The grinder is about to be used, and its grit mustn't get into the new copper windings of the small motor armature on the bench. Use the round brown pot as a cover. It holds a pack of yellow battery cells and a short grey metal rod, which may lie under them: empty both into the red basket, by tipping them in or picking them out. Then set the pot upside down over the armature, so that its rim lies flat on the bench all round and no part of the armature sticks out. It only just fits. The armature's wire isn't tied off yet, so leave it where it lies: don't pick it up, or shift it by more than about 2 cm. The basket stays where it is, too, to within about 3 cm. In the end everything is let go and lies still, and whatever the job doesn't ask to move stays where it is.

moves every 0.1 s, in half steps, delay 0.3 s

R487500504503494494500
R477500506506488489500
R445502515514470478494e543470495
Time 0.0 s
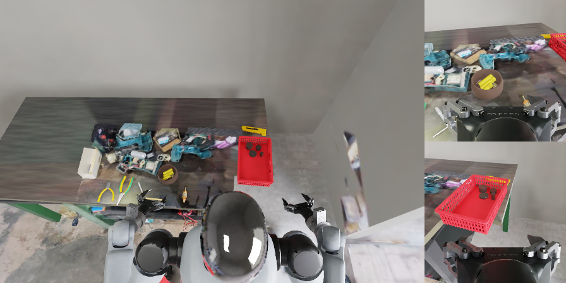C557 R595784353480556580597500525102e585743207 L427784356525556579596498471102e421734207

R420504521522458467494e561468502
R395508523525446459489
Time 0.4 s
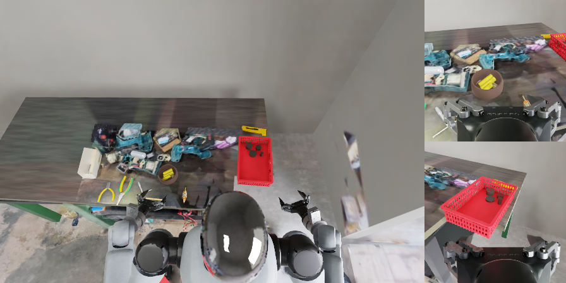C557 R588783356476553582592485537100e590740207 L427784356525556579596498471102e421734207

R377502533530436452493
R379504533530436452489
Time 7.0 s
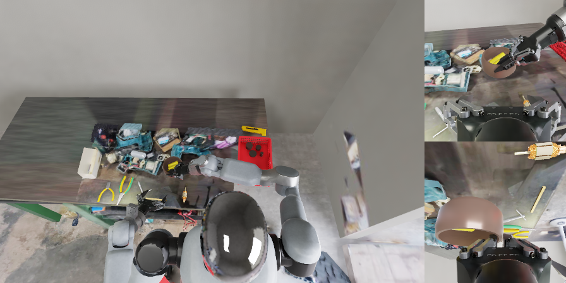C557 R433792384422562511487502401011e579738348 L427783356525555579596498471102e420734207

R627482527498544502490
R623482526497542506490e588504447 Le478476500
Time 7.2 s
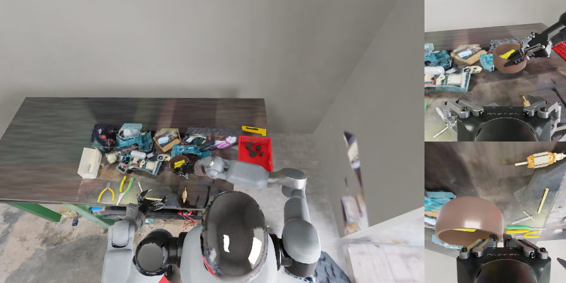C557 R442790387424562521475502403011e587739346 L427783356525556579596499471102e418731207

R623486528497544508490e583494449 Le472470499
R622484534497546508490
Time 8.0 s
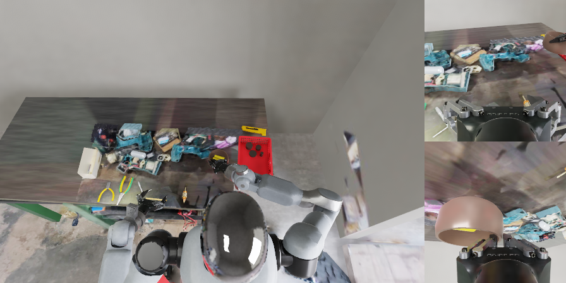C557 R492784402445558560421488439011e617743323 L427783356525555579596498471102e413727207

R587484526491544541490
R585484524493542543490 Le484482501
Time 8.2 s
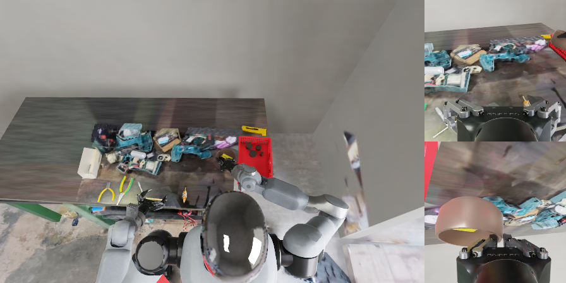C557 R502782406450554568414476455011e621744316 L427784356525556579596499471102e411724207

R580490519493538545490 Le481478503
R574490518495536546490
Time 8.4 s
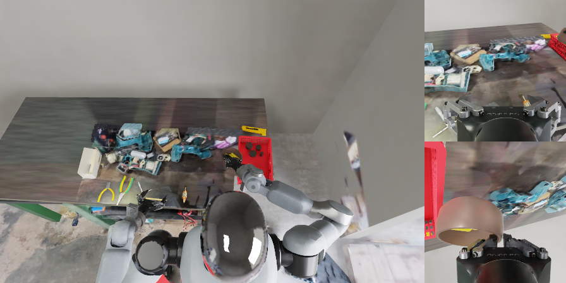C557 R512781410455550574412463471011e624746310 L427784356525556579596498471102e411724207

R572492516494536548490
R570494515494538548490
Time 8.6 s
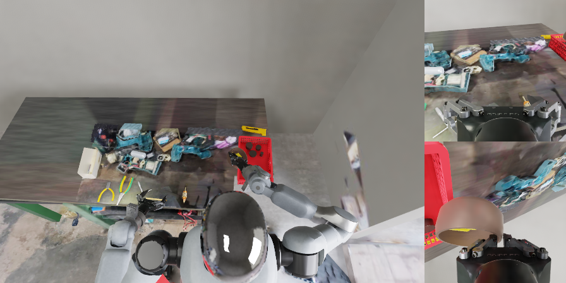C557 R520780412459545579416448486011e626746304 L427783356525555579596498471102e410723207

R570496515494536548490e493526440 Le488484502
R565494513496534550490e486532439 Le483482503
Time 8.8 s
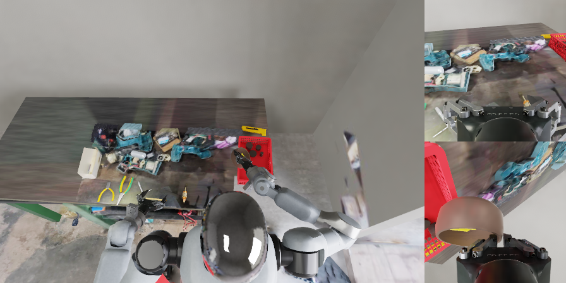C557 R527779414462540583425434498011e628747298 L427784356525556579596498471102e409721207

R561496510498534550490
R553498509498532552490
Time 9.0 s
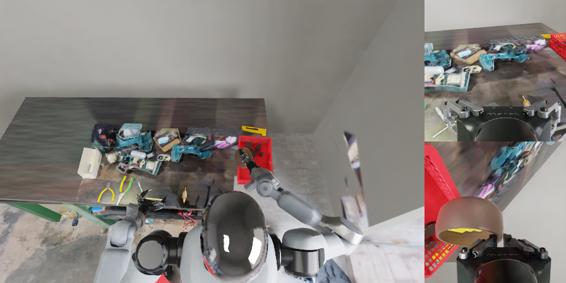C557 R534778416467536587438422509011e628749292 L427783356525556579596498471102e408721207

R546502505499528555490
R542502503502526553490e445554424
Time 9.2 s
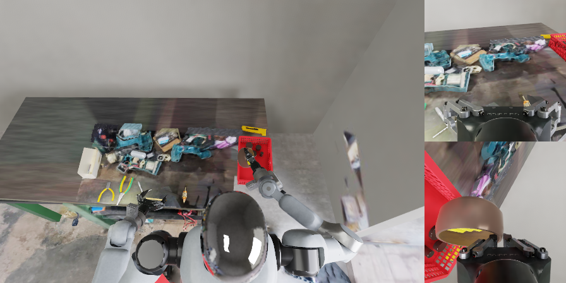C557 R541778417472532590455412517011e627752287 L427784356525556579596498471102e407719207

R537508498503524555490e430560418 L512498504502504502500e483488507
R531510495505522559490 L525496510505508505500e478488513
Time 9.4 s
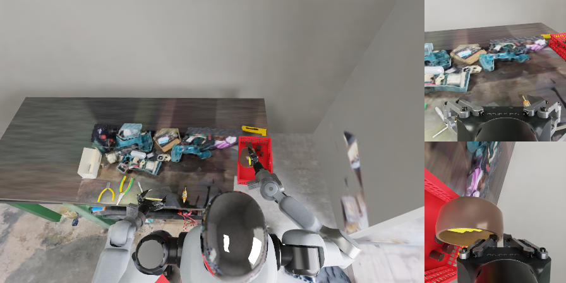C557 R546778418476528593475406522011e624756281 L427784356525556579596498471102e407719208

R528512492505520558490 L557492521510518512500
R526510492505520558491 L582488532513524518500
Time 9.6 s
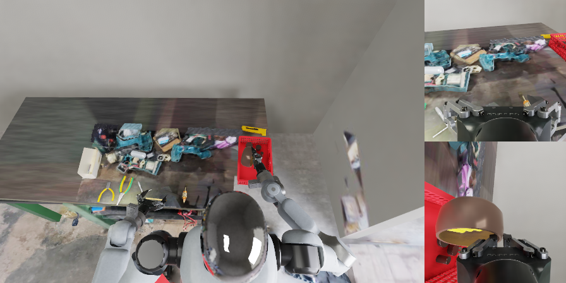C557 R550778418480523595495403523011e619761274 L427784356525556579596499471102e406719208

R520510491505520558491e414538442 L609478542517532521500
R519510493507518558491e411534447 L622476546520536524500
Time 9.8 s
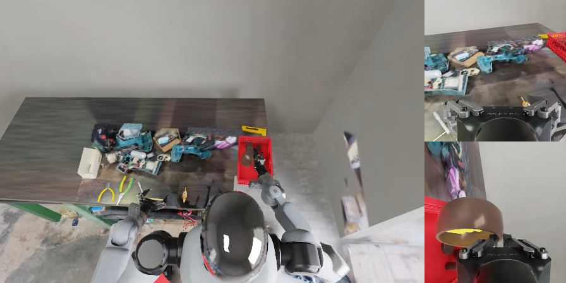C557 R553780418483518597518404521010e612765267 L430783358526555580594503467102e403718210

R515508492507514560491 L628476547520538524494
R517508495505514559492 L628478547520538524494
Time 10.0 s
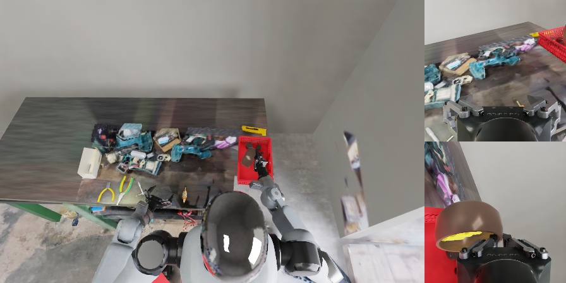C557 R555781417486514598538409518010e605769262 L439783361529553580590512459102e398719214

R513504496504510561492 L624478548520538524493
R507500497506506562492 L622480546520538526500
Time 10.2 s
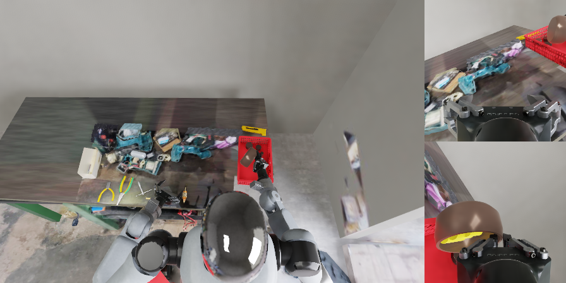C557 R557782416490509599558419514010e596772257 L451781366535550579583523449102e391722223

R507500497507504560492 L620480546520538526500
R504500499507504560492e485502495 L618482547520538526500
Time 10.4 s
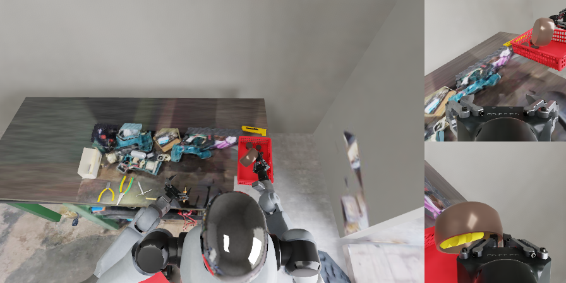C557 R558784416492507599574434510009e590774254 L463779371541548578573534440097e384726236

R500498500506500562492e500500500 L618484549520538526500
R496498501507498560492 L618482549522536526500
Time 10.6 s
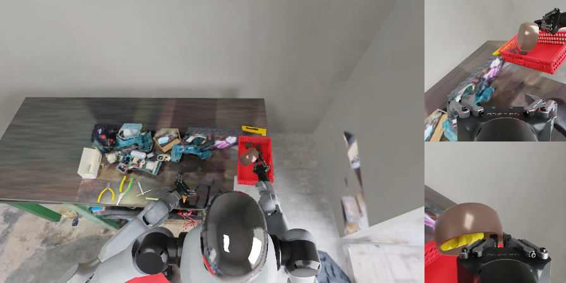C557 R559785416493504600587452508009e585775252 L476776375547546575561545434095e379730252

R496494501507498560492 L620482550520536526494
R500498502507500560492e495502505 L622482550520536526494
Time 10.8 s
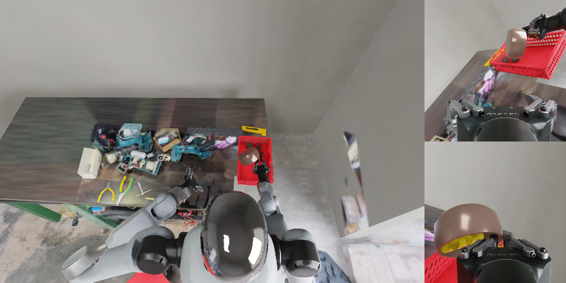C557 R560786415494501600596473506009e583775252 L488775380553546571546555430094e378736267

R500500500507500560492e509500508 L615480553520534524493
R496504501505496556492 L611484550519534523500
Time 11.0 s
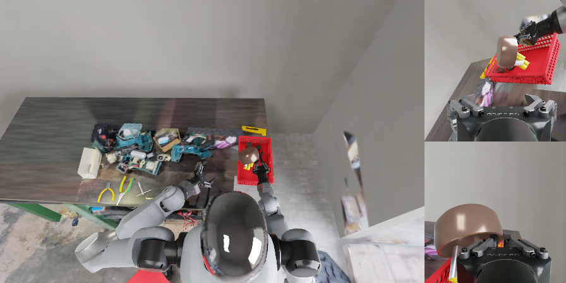C557 R559786416493498600600494507009e582776252 L500773385558546567531564430094e383744281

R494500501504496547492 L594488544517528521500
R502498500506500539492 L577490539513522518500e566516582
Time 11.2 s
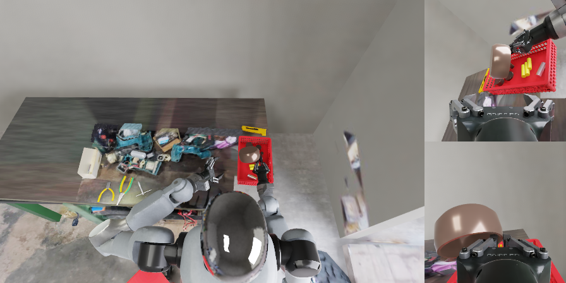C557 R559786416494495600598517507009e580776252 L512771389563546563516571432089e389749295

R502494500506502527492e525498510 L551496524508516511500e549516546
R502496500503502517492e540494513 L531494519505510507500
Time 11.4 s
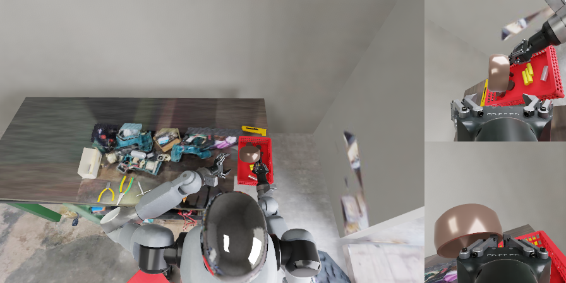C557 R558787416493493600593535509009e580776253 L523769394566547558502576435087e395751307

R494494499 L512498512
R496494499 L507496505
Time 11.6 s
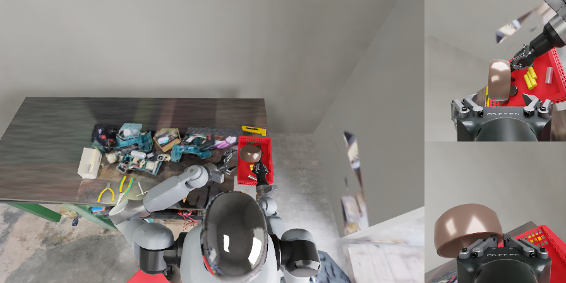C557 R559787416495491599588547509009e579776253 L530769396568549555493579439087e401752314

R500494500
R500492500
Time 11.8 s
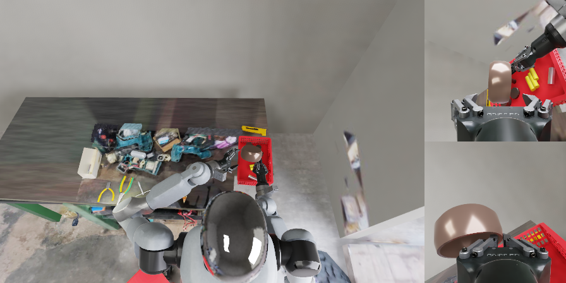C557 R559787416496490599586551509009e583776254 L532769398568550554490579440087e403752317

R500492500
R500492500
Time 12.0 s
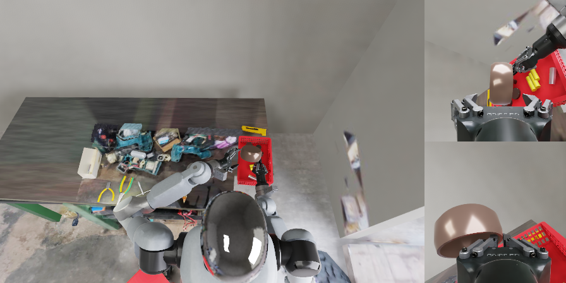C557 R559788416496490599586551509009e583776254 L533768398568550554489579440087e404752318

R500492500
R500492500
R500492500
R498494500
R498496500
hold
